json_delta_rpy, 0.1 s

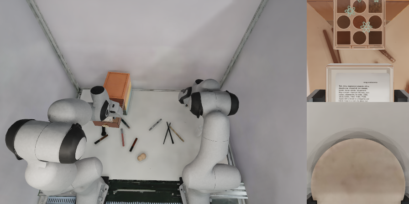R 606 -365 11, 0 0 -100, 0 -100 0, 75. L 391 240 185, 0 -1 -100, -9 -100 1, 67. Camera -165 -30 1181, 56 -2 -83, 0 -100 2

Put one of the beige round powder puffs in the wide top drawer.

{"right": {"grip": 0.97}, "left": {"position": {"x": 1.1, "y": -0.3, "z": -0.7}, "rotation": {"roll": -0.1, "pitch": 0.0, "yaw": 0.0}, "grip": 0.83}}
